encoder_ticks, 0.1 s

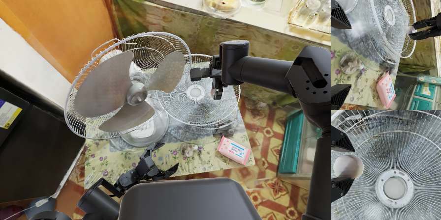R joints -99 -22 133 -72 -41 34 52, 535 -212 107, -5 -11 -99, 100 6 -6, 46. L joints 37 27 -22 -131 -7 19 -23, 244 -7 107, 51 -73 -46, -82 -58 2, 97. Camera 143 21 898, 35 1 -94, 2 -100 0
925,1801,3560,1233,1578,2433,2639,46,2470,2356,1794,560,1972,2264,1788,97

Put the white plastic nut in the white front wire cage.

942,1825,3566,1282,1585,2417,2670,32,2441,2353,1771,557,1954,2305,1777,97
